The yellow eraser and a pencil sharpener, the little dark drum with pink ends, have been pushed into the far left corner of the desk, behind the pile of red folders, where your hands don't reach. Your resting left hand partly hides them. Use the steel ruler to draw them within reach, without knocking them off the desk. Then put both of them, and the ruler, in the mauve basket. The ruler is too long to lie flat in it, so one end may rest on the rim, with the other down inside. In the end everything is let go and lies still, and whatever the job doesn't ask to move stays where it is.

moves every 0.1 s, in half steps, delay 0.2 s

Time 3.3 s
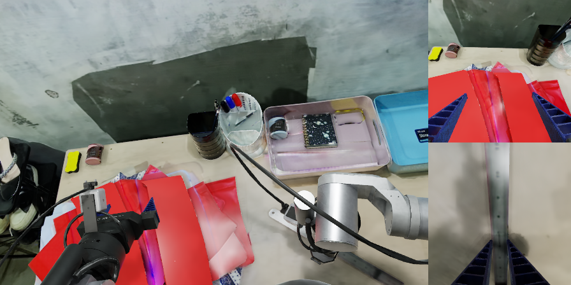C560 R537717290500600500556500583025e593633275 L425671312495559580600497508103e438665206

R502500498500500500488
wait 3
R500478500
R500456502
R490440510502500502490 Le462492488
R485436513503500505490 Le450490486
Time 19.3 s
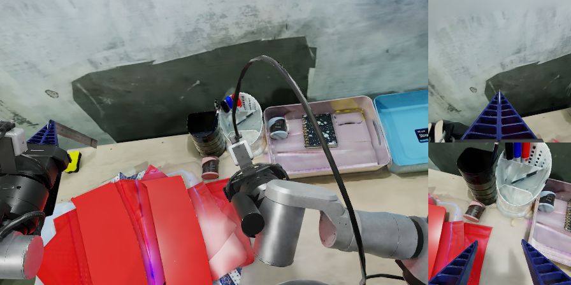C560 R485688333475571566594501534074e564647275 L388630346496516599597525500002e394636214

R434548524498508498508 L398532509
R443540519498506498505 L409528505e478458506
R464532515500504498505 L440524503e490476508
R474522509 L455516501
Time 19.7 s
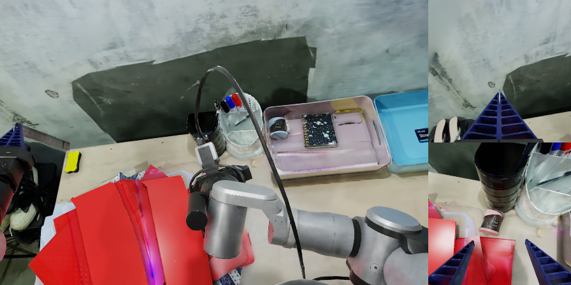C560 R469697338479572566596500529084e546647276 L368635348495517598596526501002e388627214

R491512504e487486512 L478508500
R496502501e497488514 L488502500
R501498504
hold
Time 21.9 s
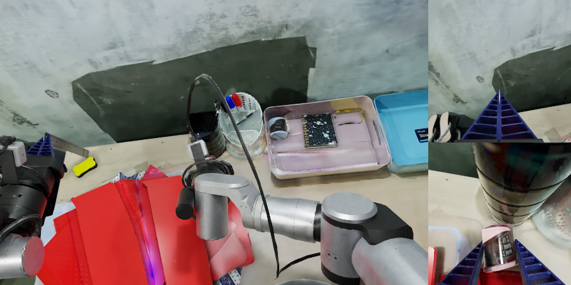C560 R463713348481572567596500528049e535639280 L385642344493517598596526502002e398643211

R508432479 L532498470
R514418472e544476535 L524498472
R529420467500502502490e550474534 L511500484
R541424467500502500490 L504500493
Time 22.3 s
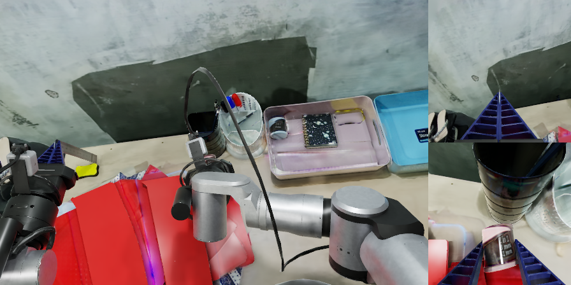C560 R466701344482573566596500527049e540637283 L392642339493517598596526502002e401647207

R545444468498504500490
R540458473498504502490
R533476478
R525484485498502500490
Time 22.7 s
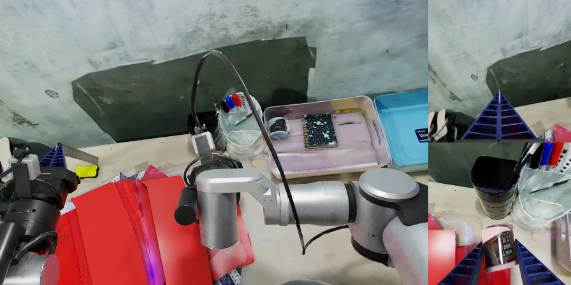C560 R473689339483572567597500525049e548635287 L393642338494517598596526502002e402647206

R513494488
R505500495
R503506496
R503506496
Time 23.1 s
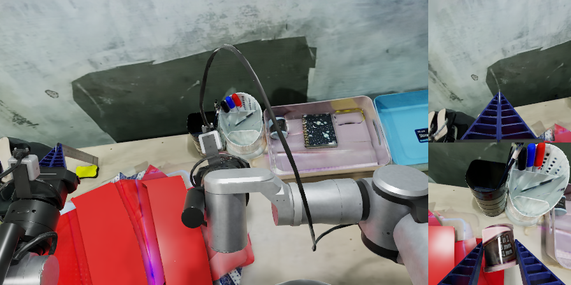C560 R477686337483573567597501524049e551634288 L393642338493517598597526502002e402647206

R503506496
R502502498
hold
hold
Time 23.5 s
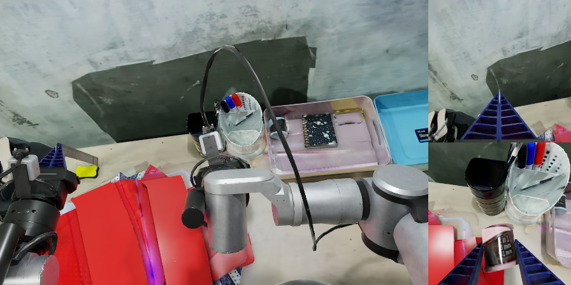C560 R477686337484573566597501523049e552634288 L393642338493517598597526502002e402647206

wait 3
R521498506500504500490 L490480508
R543494510500508500490 L481460515498502500499
R576492519500516500490 L455454510496504499499
R593488523500520500490 L437468500494504499499
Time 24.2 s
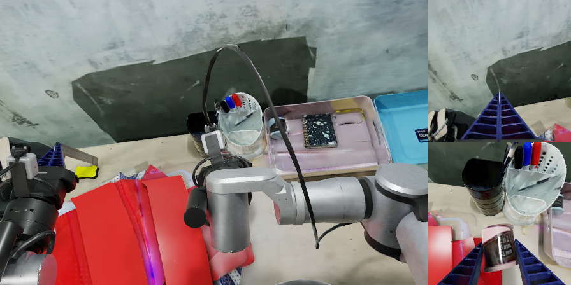C560 R482685338486573567598500521049e555633289 L391639339494518598597526501002e399644206

R611486528498522500490 L418482490494502501499
R617484529498522500490 L413488485492502500499
R624486535500522500490 L422502485492500498499
R621492536500522500490 L439512488
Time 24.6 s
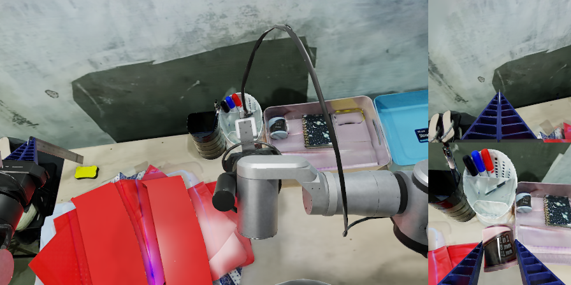C560 R503683344497573568600499506049e568631288 L378634337498522597597524496002e390633206

R618500542500522500490 L469534494
R615504547500520502490 L489548496498500502499
R618510552500518502490 L513540498
R618514554500516500490 L523520498498498498499
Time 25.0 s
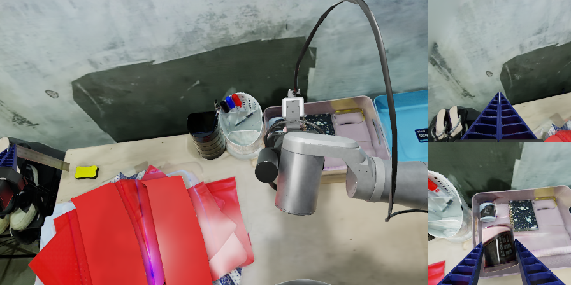C560 R528682352506573568600500491049e583628285 L370638336498524597597525496002e387628204

R616520553500516498490 L538504501500494498499
R613520555500516500490 L546500503500488498499
R599530548500514500490 L558496507500484498499
R583540543500512500490 L563494510501484496499
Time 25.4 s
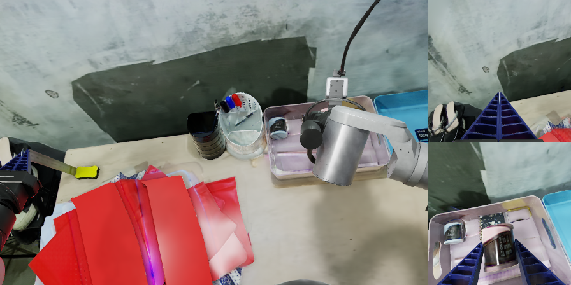C560 R551685364513573567598500481049e592625282 L376641336492525597597524502002e392635205

R553566531500506500490e493530486 L575492515501482496498
R536582523e480544488 L578492517503480496498
R516584509 L589492522503490495498
R515570509 L586492521
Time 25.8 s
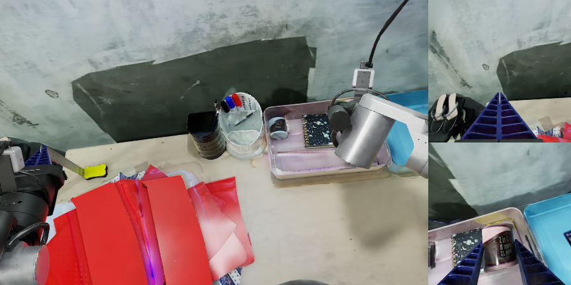C560 R562695371516573567597500476049e594626279 L386641337479526594596523515002e402646211

R505556505 L582492520501504496498
R504544501 L582494520501508496498
R502534500 L580494516501520496498
R500532500 L580494510501530494498e490494498
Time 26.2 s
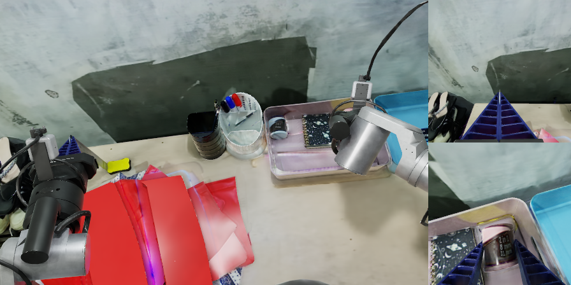C560 R564708373516573566597501475049e589633278 L404641342479526594597519516002e411652219

R500520498498500500516 L571494502501540496498e463480482
R500508498498500500516 L566496497501548496498
R498502500500500500511 L558500487500536498498
L561504481498524498499
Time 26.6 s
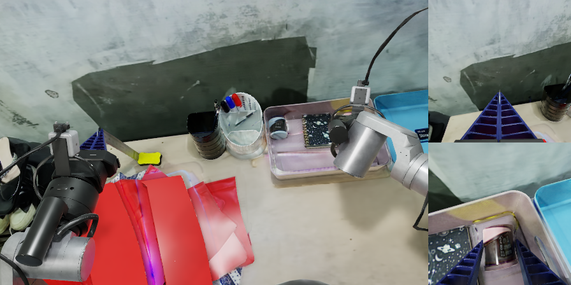C560 R564712373517573566597500475062e588634278 L422639342509525596598515487002e408650218

R497480493 L578502479499520496499
R494458489 L576498478499518496499
R493428482 L578500477499508496499
R491412476 L576500476498498498499
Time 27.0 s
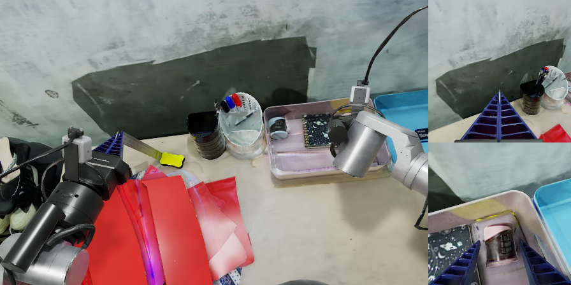C560 R564708372517573566597500475063e590632278 L435639338524525594596512473002e406649216

R476416465502490500500 L582498475499494496499
R464428454502482500500 L580496477499490496499
R444454432502470500500 L582498479501484496499
R430468421504462501500e540494463 L585496480501480496499
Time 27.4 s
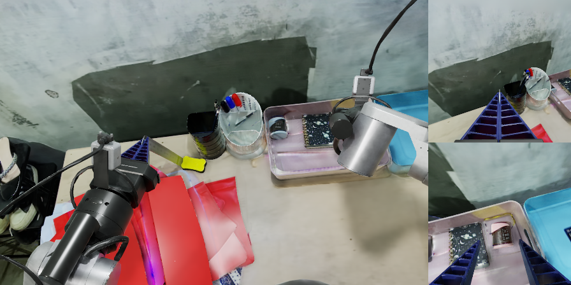C560 R561693366514573567598500479063e597627277 L447639334519526595597510478002e415654218

R421482407502456500500e536498460 L583496484499480496499
R419482406502454500500 L574494488501480496499
R418480408504454501506 L556498493500486498499e535500527
R421484407504456501506 L544504496498492498499e500490531
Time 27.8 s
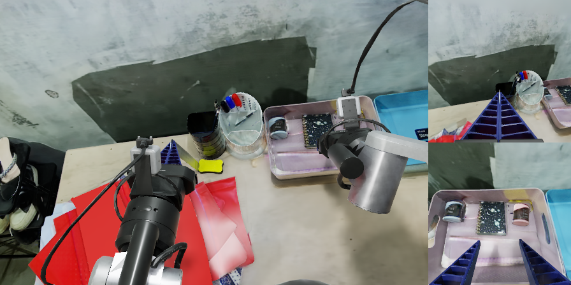C560 R544686347492572569599500511063e605624270 L462638331501525597600507497002e434661223

R431488417502462500505 L518500502
R439490427500466500500 L512500500
R450490441502472500500 Le466486518
R461492451502476500500e504506489 Le457482524
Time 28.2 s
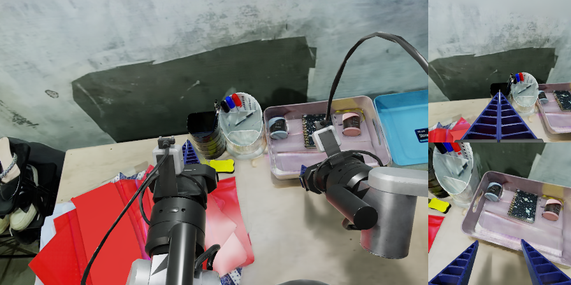C560 R529683331473570566592500539069e609622267 L467639330497526597600506501002e437661227

R472496466500484500500
R478496477500490502500 L504500501
R490498488
R497500493 Le475488511
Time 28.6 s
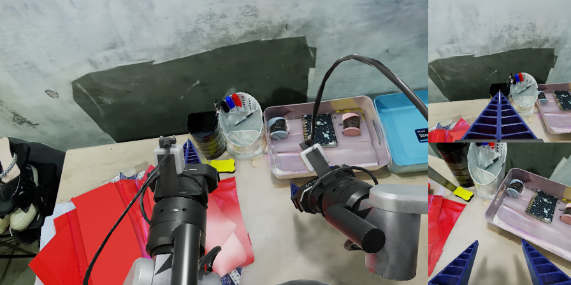C560 R524682324465570562587500549069e609622265 L468638330498525597600506501002e433659229

Le477488512
hold
hold
hold
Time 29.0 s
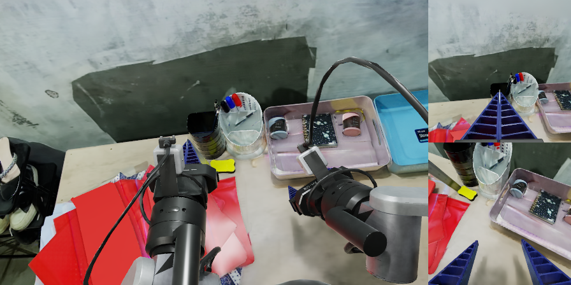C560 R523682322464570562586500551069e609622265 L467639330498526597600507501002e431658230

hold
hold
hold
hold
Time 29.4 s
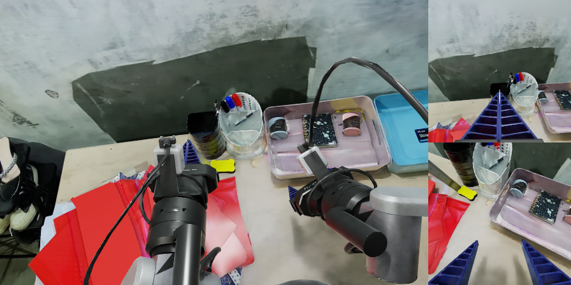C560 R523682322464570562586500551069e609622265 L467639330498526597600506501002e431658230

hold
L483484503500502502499
L466468506502506502499
L432440513505510505499
L413428516505514507499e409454505
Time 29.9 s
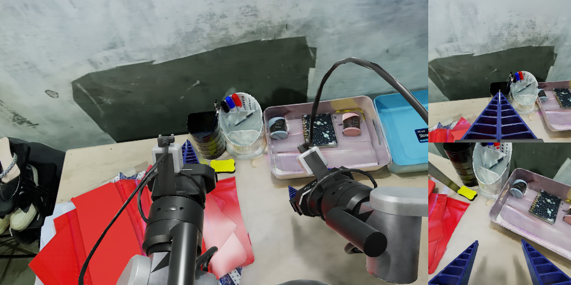C560 R523682322464570562586500551069e609622265 L465637331500526596600507498002e425655231

R482504509498506500500 L395424518509510508499
R464508515498510500500 L394432520510510510499
R434508524496516501500 L407452516508508510499
R422514532492522498500 L420462515506506509499
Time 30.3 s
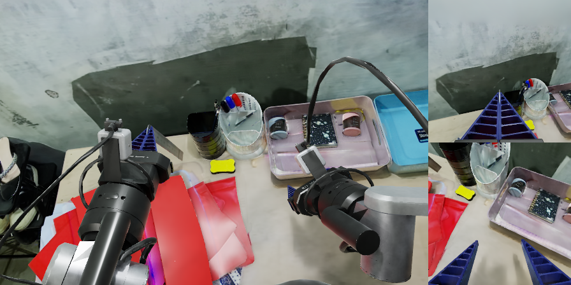C560 R521683323466570562588500548069e605625267 L450625334509524597599512488002e412648230

R399516539492524498500 L445476510505504507499
R391520544493528496500 L456482508503502505499
R390532540492526498510 L481496502
R395540538492524498510 L487498502
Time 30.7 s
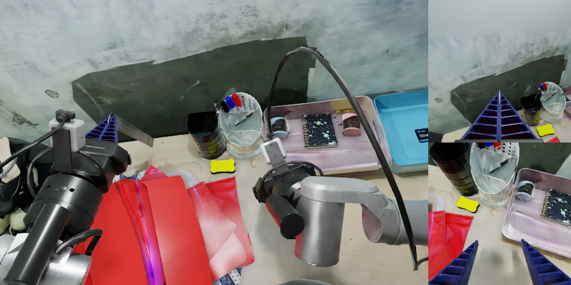C560 R501687331480575563595500530069e579639278 L436618336513520597597519483002e400641225

R410548531493518496516
R419548527496514497511
R439546521496512497513
R448538514496510497508
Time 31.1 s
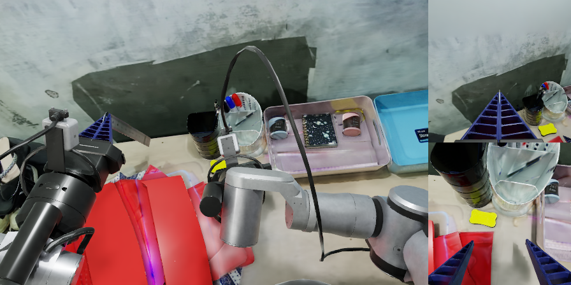C560 R484695337488577562598501518085e554642282 L435617337513520597597519483002e399640224

R465524513498508500508
R472516507
R485508505
R492502500e491490506
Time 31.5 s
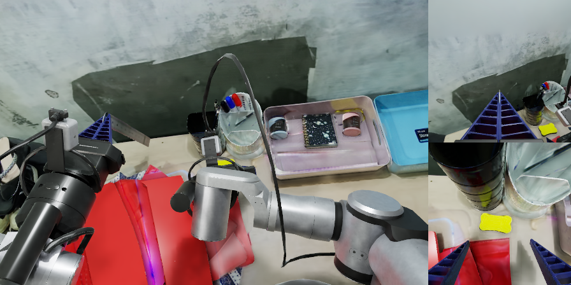C560 R475702340493579561599500512098e541641281 L434618337513520597597519483002e399640224

R496498499e496490507
R498496502
R496498501
hold
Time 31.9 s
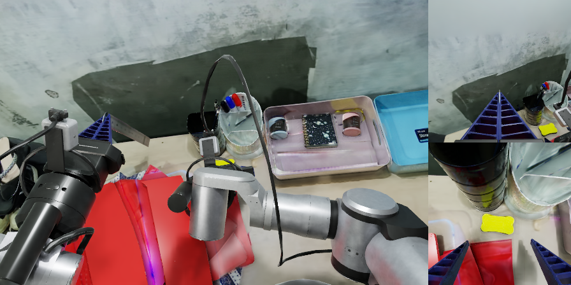C560 R474702340493579561599500511099e539640281 L434618337513520597597519483002e399640224

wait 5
R497514505
R495530515
R498542522500502498494
R499546526500502498494
R497540524e479486504
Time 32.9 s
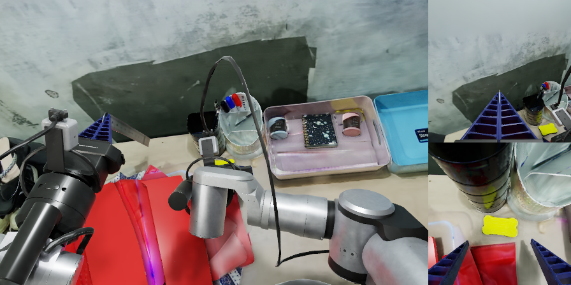C560 R473707343493579561599500511097e537639281 L434618337513520597597519483002e399640224

R502532523e480484506
R502522521
R501522515
R498512508500498498461
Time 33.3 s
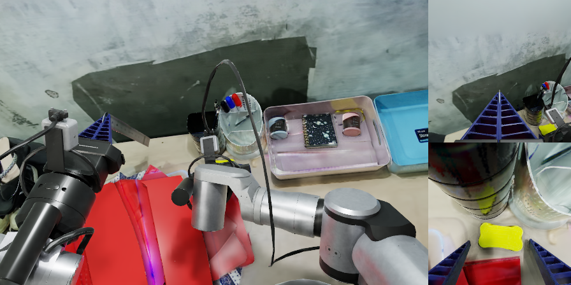C560 R472714347493579561599500511094e533638281 L434618337513520597597519483002e399640224

R502502502500500498461
R500500498500500500475
R498500498500500500489
R500500500500500500489
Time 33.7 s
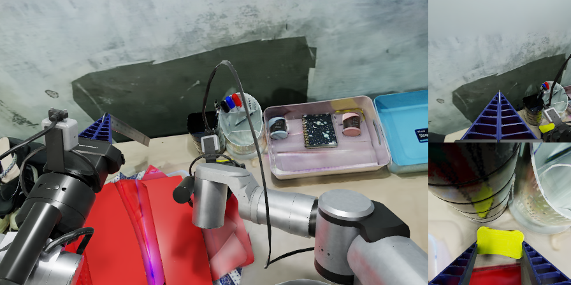C560 R472715348493579561599500511066e532637281 L434618337513520597597519483002e399640224

R502502500500500500489
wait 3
Re502486513
R505480493e518484520
R509456487
R511432474
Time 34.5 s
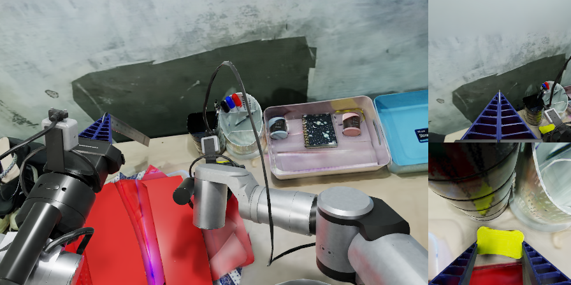C560 R473714348494579561599499511066e534636283 L434618337513520597597519483002e399640224

R517418465
R545418470494502501490
R564426474487502502490
R593436486488502500490
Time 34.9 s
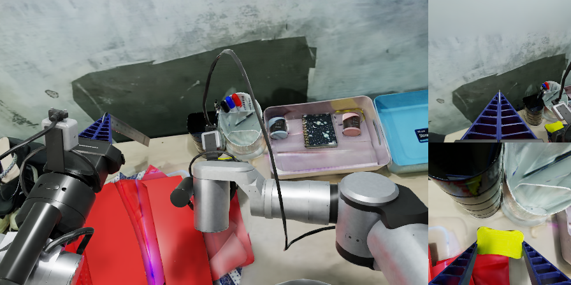C560 R477701343494579561599499511066e543634287 L434618337513520597597519483002e399640224

R600442487487502502490
R613462496486504499490
R615476504488504500490
R620498511488504500490
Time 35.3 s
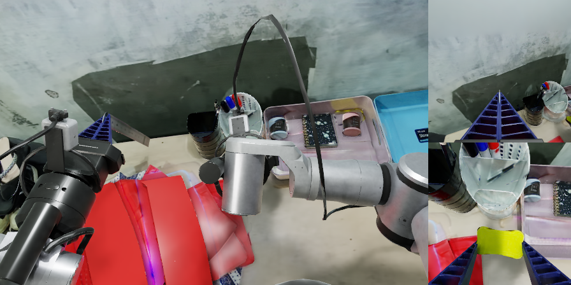C560 R496688341496584554600500509066e561629291 L434618337513520597597519483002e399640224

R617512517490502500490
R603526516492502500490
R587536515492504500490
R559560510494504501490
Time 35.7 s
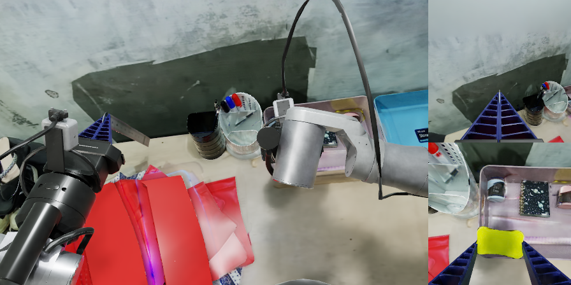C560 R520688345497587548600500508066e579626288 L434618337513520597597519483002e399640224

R541578508
R522584500
R511578498
R502562498
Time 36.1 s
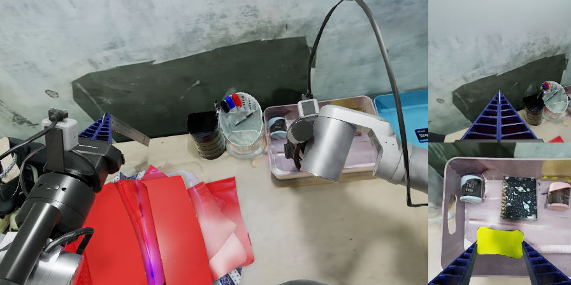C560 R532701348497588547600500506066e586628284 L434618337513520597597519483002e399640224

R503550496
R500540498
R499536496
R499522496
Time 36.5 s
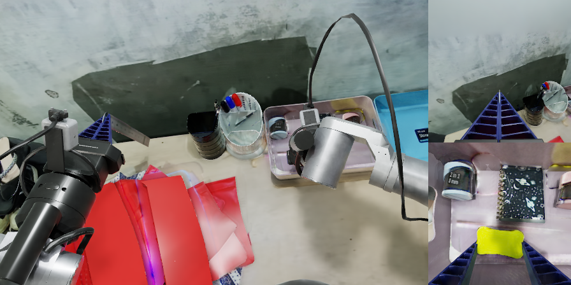C560 R533710349497588547600500506066e585632282 L434618337513520597597519483002e399640224

R499510494
R497504495
R497504495
R497504495
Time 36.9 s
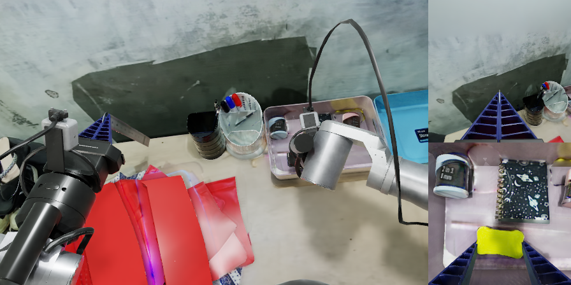C560 R533713350497589546600500506066e584633282 L434618337513520597597519483002e399640224

R497504493
R497502495
hold
hold
hold
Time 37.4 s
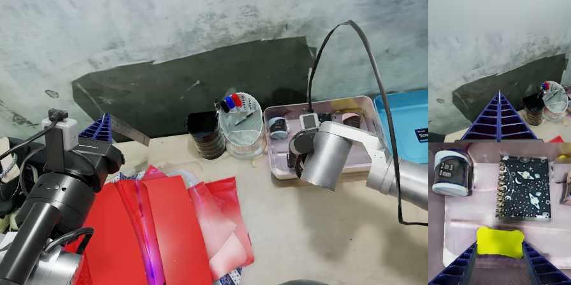C560 R532714349497589546600500506066e584633282 L434618337513520597597519483002e399640224

hold
R500498500498500500521 L510504492496502489499
R500498500498500500521 L519508485494504480499
R504500503500500498515 L533514476488506467499
L541518467484508458499
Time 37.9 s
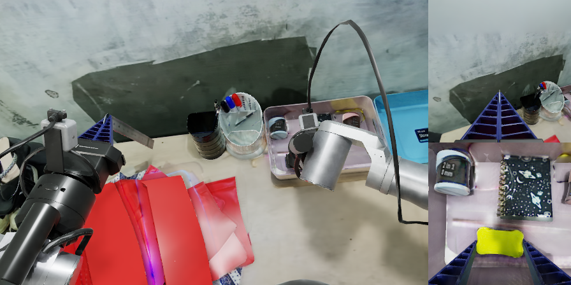C560 R532714349497589545600500506078e584633282 L435618336515521597597514482002e399640224

R501480494 L546520462483510454499
R500458490 L548520463481512451499
R498424489 L550524465479510451499
R498404487 L549528469479508451499
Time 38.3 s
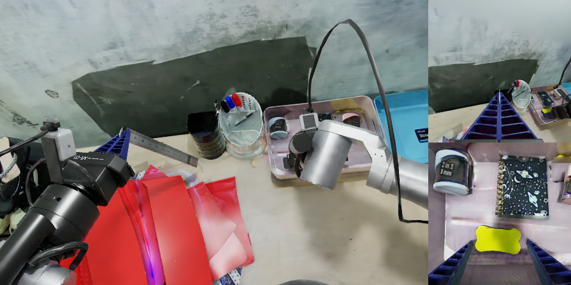C560 R533710347498589545600499506086e586630282 L446623328531527591594476475002e403645221

R514398480509494504500 L556536474479506449499
R532402474516492503500 L556542483478502449499
R563420459520488502507 L565558501475496450499
R574426455524484505507 L572568516473492452499
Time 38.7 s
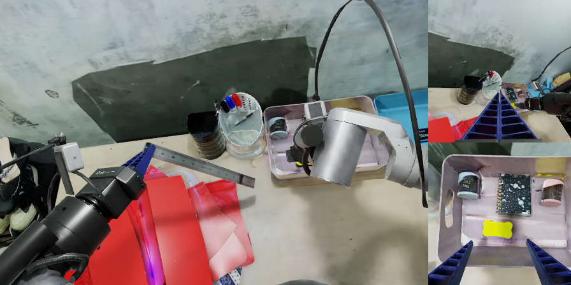C560 R537691343496587550600500508086e596621279 L457630323544526586577441478002e411652218

R587432452526484505509e610408399 L579580534472488458499
R583432453526484505506e590370393 L576586548470484464499
R578442454522486502506 L582590551470484466499
R569450459520486500500 L579586552472482466499
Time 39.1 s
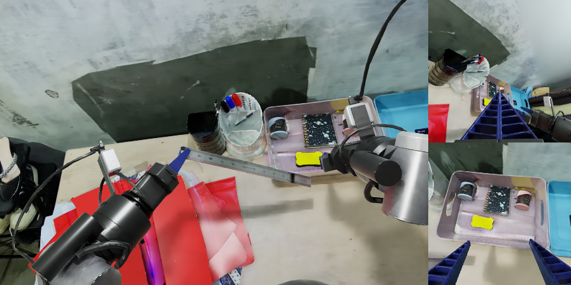C560 R551677336488577563598502518096e613605266 L469643328544528585559419496002e425659218

R556464462514488501505 L579586554472482466499e562504527
R547474458508486500500e438340494 L579586554470482466499e549496532
R536490462502490498500e459408490 L549552530483490482499e520496522
R531492476500496498500e481454484 L544552525489494486499
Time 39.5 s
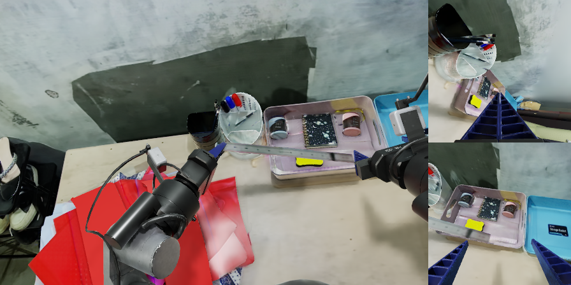C560 R564666331480565573597501526102e614569256 L485664341540536584532408524002e441663223

R512494490e494484491 L522536521493496493499e501496515
R511490494504498499500 L538558524486494487499
R507492495 L534572535492494490499
R506498499 L539596532493498493499e501490527
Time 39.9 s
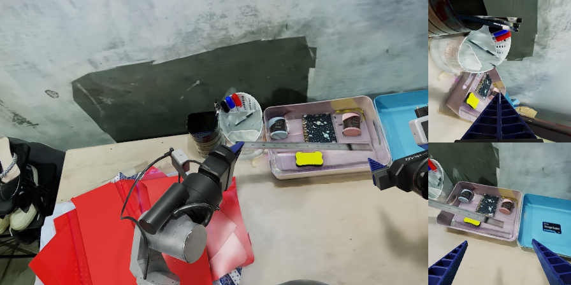C560 R568665328479565573596500528102e610560255 L491672345539539583524408531002e445662226

L522584525e480488529
L517572518
L514552513
L511542508
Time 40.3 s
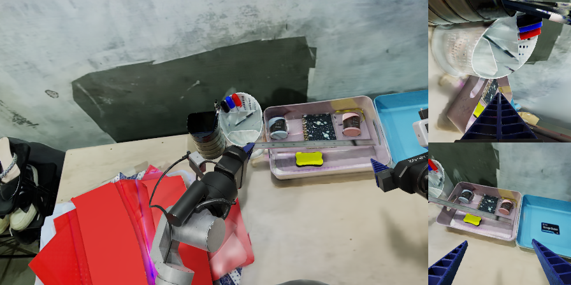C560 R569664327479564574596499528102e610559254 L497689352539539583519408534002e445660231

L509530506e482488521
L507528504e477488522
L504518501499502504514
L506508499500500502511
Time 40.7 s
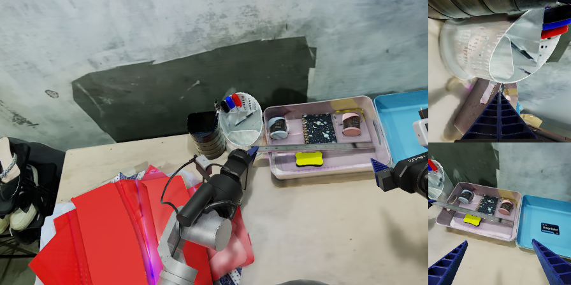C560 R569664327479564574596499528102e610559254 L498697353539539583519408535002e444658234

L502506498500500500525
L502504500500500498518e484494509
L500504500500500500510e482492511
hold
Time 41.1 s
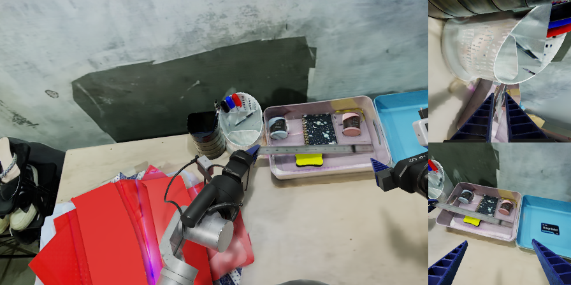C560 R569664327479564574596499528102e610559254 L498698353539540583518408535028e443658235

L504498499
hold
hold
hold
